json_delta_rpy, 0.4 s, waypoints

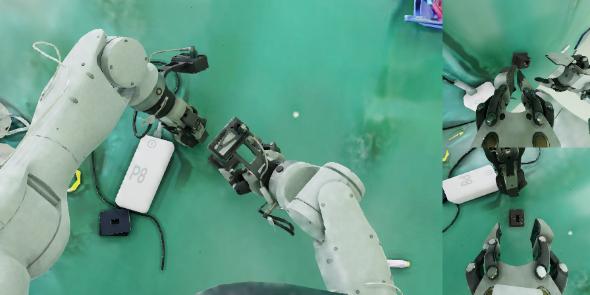R 448 75 67, 34 62 -70, 88 -48 0, 64. L 480 147 57, -12 -59 -80, -18 -78 60, 0. Camera 175 43 1054, 28 6 -96, 21 -98 0

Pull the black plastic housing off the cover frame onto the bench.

{"right": {"position": {"x": 0.6, "y": 3.5, "z": -3.6}, "rotation": {"roll": 0.0, "pitch": 0.0, "yaw": 0.9}}, "left": {"position": {"x": 2.2, "y": -2.2, "z": -4.0}, "rotation": {"roll": 0.0, "pitch": 0.3, "yaw": -0.4}}}
